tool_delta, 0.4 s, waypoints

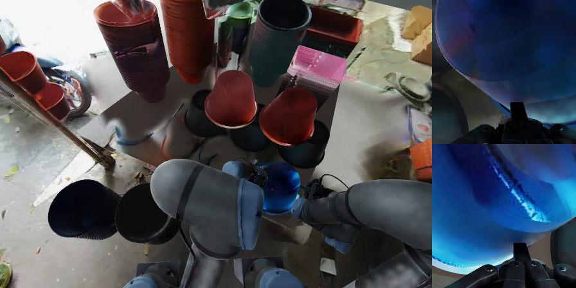R 448 923 256, -27 81 52, 29 -45 84, 0. L 233 924 331, 53 81 26, -28 46 -85, 0. Camera 1070, 2 88 47, 100 -2 0

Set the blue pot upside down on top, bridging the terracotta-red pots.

R520523468500501500501 L517478466500500500499
